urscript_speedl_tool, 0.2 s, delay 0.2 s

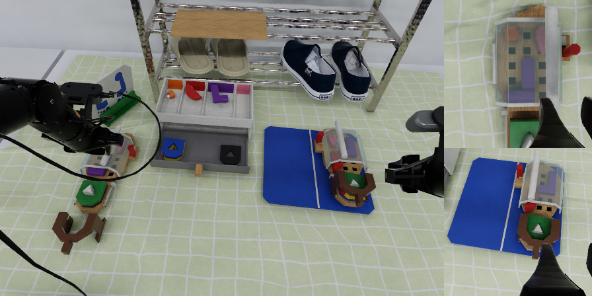R 309 375 275, -2 76 65, 100 0 4, 31. L -246 466 384, 4 93 38, 100 0 -10, 29. Camera 579, 2 77 64, 100 -2 0

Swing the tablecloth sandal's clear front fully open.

speedl(in_tool([0.000, 0.000, 0.000, 0.00, 0.00, 0.00]), a=5) # right
rq_move(174) # right
speedl(in_tool([0.000, 0.000, 0.000, 0.00, 0.00, 0.00]), a=5) # left
rq_move(178) # left
